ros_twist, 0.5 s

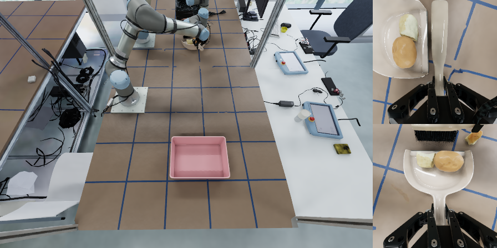R 548 165 70, -4 15 -99, 96 27 0, 30. L 587 428 71, -1 0 -100, -28 96 0, 25. Camera 439 -1131 998, -1 48 -88, 100 0 -1

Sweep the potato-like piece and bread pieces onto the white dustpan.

right_twist: {linear: {x: 0.026, y: 0.009, z: -0.001}, angular: {x: 0.00, y: 0.00, z: 0.00}}
right_gripper: {position: 0.000}
left_twist: {linear: {x: 0.032, y: 0.047, z: 0.000}, angular: {x: 0.00, y: 0.00, z: 0.00}}
left_gripper: {position: 0.000}
